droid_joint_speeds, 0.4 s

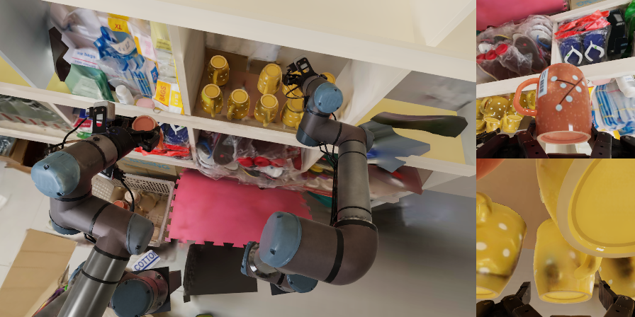R joints 66 -84 104 -157 -75 -12, 695 -365 91, 76 -6 -64, 8 100 0, 87. L joints 61 -118 111 -132 -92 2, 461 165 222, 65 -40 -64, 52 85 1, 64. Camera 86 4 920, 34 -11 -94, -13 -99 7

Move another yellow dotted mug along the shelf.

[-0.02, -0.10, -0.02, 0.13, 0.02, -0.01, 0.00, 0.00, 0.00, 0.00, 0.00, 0.00, 0.00, 0.73]
